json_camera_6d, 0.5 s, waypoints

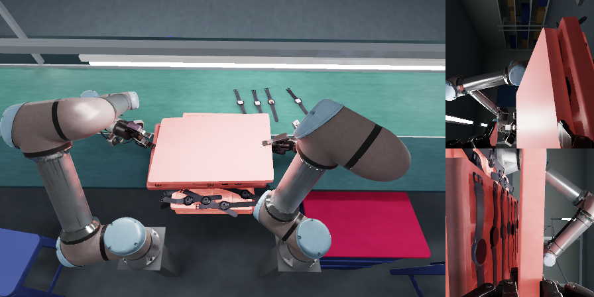R 179 -15 1039, -99 3 12, -12 -53 -84, 24. L -304 -30 1059, 90 37 -22, -1 53 85, 75. Camera 1056, 1 -53 -85
{"right": {"position": [0.179, -0.015, 1.039], "rotation": [-0.037, 0.850, -0.526, -0.117, -0.527, -0.842], "gripper": 0.024}, "left": {"position": [-0.304, -0.030, 1.059], "rotation": [-0.432, 0.764, -0.478, -0.005, 0.528, 0.849], "gripper": 0.075}}

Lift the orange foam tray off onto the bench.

{"right": {"position": [0.217, -0.032, 1.037], "rotation": [-0.035, 0.849, -0.527, 0.037, -0.526, -0.850], "gripper": 0.000}, "left": {"position": [-0.378, -0.078, 1.049], "rotation": [-0.433, 0.765, -0.477, -0.006, 0.526, 0.850], "gripper": 0.074}}
